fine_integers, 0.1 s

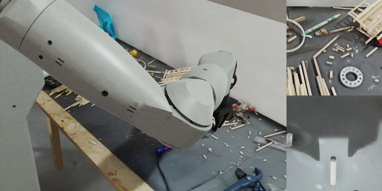R 615 -237 45, 0 0 -100, 100 8 0, 23. L 450 233 163, 94 -2 -34, -2 -100 1, 89. Camera -136 -877 703, 51 70 -49, 81 -59 0
61489,-23659,4472,21236,23094,-16,2324,44953,23297,16284,25592,-169,17861,8948

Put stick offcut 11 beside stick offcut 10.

61397,-23587,2623,21297,23064,-57,2408,44947,23438,16484,25592,-169,17861,8939
